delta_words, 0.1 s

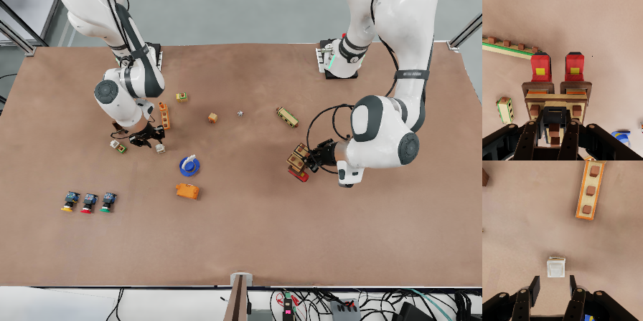R -391 854 385, 0 100 -1, 92 1 39, 46. L 226 754 280, -37 89 27, -63 -2 -78, 32. Camera 928, -2 94 33, 100 2 0

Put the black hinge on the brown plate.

R right 0 tipaway 0 close 1 L left 16 up 6 away 39 tipnear 1 cw 5 close 31
